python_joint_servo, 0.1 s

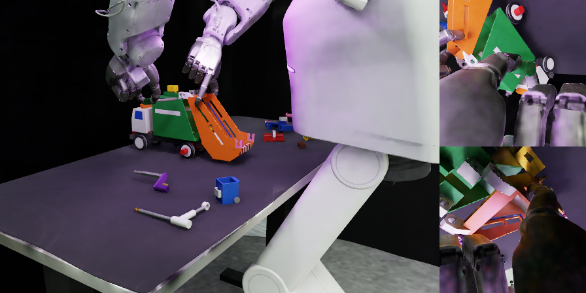R joints 125 -8 -57 81 -110 -34 28, 453 1 172, 23 2 -97, 10 -99 0, 82, tips -50 -49 202, -52 -147 200, -18 -75 99, 1 -78 91, 19 -87 80. L joints 129 -44 -63 96 -43 -5 -1, 492 171 180, -9 -50 -86, 98 10 -16, 13, tips -39 85 193, -39 107 194, -17 75 101, 3 76 93, 21 82 84. Camera -227 922 338, 54 -80 -26, -83 -56 0
right.servo_j([2.179, -0.140, -1.003, 1.415, -1.915, -0.591, 0.487])
right.gripper.move(0.082)
right.move_thumb(-0.050, -0.049, 0.202)
right.move_index(-0.052, -0.147, 0.200)
right.move_middle(-0.018, -0.075, 0.099)
right.move_ring(0.001, -0.078, 0.091)
right.move_little(0.019, -0.087, 0.080)
left.servo_j([2.255, -0.769, -1.095, 1.673, -0.758, -0.088, -0.018])
left.gripper.move(0.013)
left.move_thumb(-0.039, 0.085, 0.193)
left.move_index(-0.039, 0.107, 0.194)
left.move_middle(-0.017, 0.075, 0.101)
left.move_ring(0.003, 0.076, 0.093)
left.move_little(0.021, 0.082, 0.084)

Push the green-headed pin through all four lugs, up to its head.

right.servo_j([2.176, -0.136, -1.002, 1.408, -1.908, -0.585, 0.487])
right.gripper.move(0.040)
right.move_thumb(-0.050, -0.048, 0.202)
left.gripper.move(0.000)
left.move_thumb(-0.040, 0.085, 0.193)
left.move_index(-0.039, 0.106, 0.194)
